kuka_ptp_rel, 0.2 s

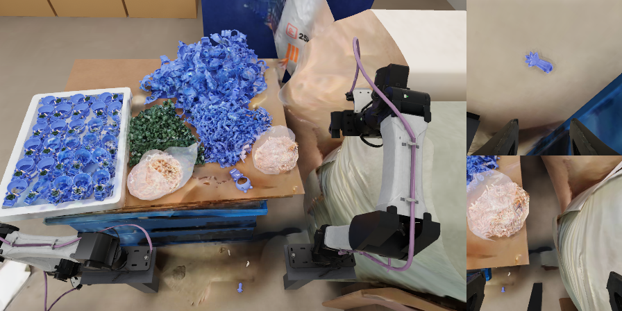R joints -14 74 90 -79 -6 -11, 273 -358 761, 47 -1 -88, -1 -100 0, 90. L joints 86 180 63 19 9 -38, 41 501 112, 15 -15 -98, 82 56 4, 38. Camera -192 -11 1335, 55 -3 -83, -2 -100 3

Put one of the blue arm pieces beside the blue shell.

L: PTP_REL {A1 -0.52, A2 1.35, A3 1.13, A4 0.28, A5 -0.01, A6 -1.81}
L: GRIP(37.2)
